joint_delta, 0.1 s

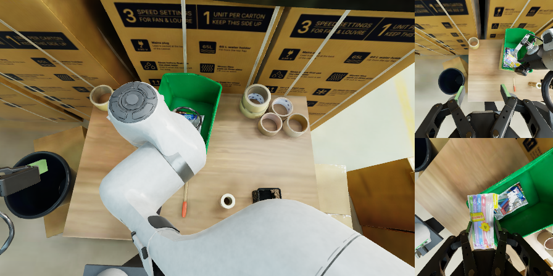R joints 34 16 12 -112 0 135 -5, 447 157 200, 6 14 -99, 79 -61 -4, 56. L joints 6 -63 6 -160 1 126 10, 350 366 400, 49 2 -87, 3 -100 0, 86. Camera 293 -1 796, 31 1 -95, 5 -100 0

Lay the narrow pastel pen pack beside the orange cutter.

R551447488447447497739460
